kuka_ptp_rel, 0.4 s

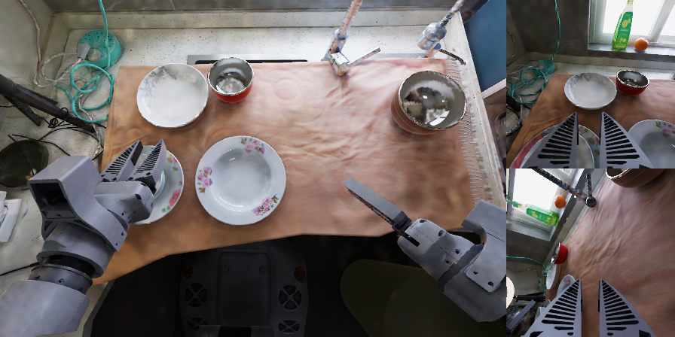R joints -87 -28 33 -118 107 -58 -15, 414 -249 81, 67 53 -52, -19 -56 -81, 29. L joints 73 6 11 -148 -30 65 37, 484 157 110, 81 1 -59, 5 -100 5, 39. Camera 345 -61 516, 24 3 -97, 2 -100 -2

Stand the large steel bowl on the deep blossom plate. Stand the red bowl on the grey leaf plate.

R: PTP_REL {A1 5.69, A2 -9.59, A3 1.21, A4 1.31, A5 -4.59, A6 1.85, A7 -8.27}
R: GRIP(38.5)
L: PTP_REL {A1 -14.53, A2 7.52, A3 5.48, A4 9.30, A5 -1.35, A6 3.82, A7 -8.42}
L: GRIP(43.4)
